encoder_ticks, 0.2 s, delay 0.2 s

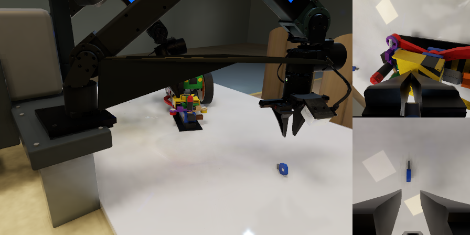R joints -25 140 105 -52 1 92, 418 -454 118, 1 -1 -100, 89 -46 1, 25. L joints -21 140 94 -28 31 4, 418 -9 101, 0 -54 -84, 49 73 -47, 0. Camera -146 -737 383, 56 74 -37, 79 -61 0
1763,3641,3242,1461,2054,3091,25,1813,3639,3117,1732,2399,2095,0

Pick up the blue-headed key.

1760,3690,3224,1520,2079,3099,24,1811,3645,3114,1731,2371,2093,0
